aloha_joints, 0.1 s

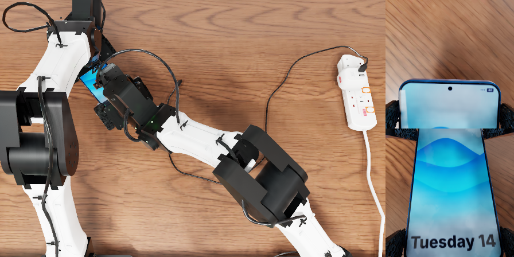R joints 52 132 92 2 8 8, 396 215 66, 59 51 -63, 65 -76 -1, 76. L joints -1 124 95 -43 -15 -38, 486 293 71, 30 28 -91, 65 -76 -2, 76. Camera 23 25 889, 34 0 -94, 1 -100 0
[-0.013, 2.170, 1.663, -0.747, -0.270, -0.669, 0.80, 0.900, 2.311, 1.610, 0.030, 0.138, 0.135, 0.80]

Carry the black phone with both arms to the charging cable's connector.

[-0.075, 2.212, 1.762, -0.745, -0.230, -0.548, 0.76, 0.903, 2.253, 1.577, 0.032, 0.318, 0.246, 0.75]
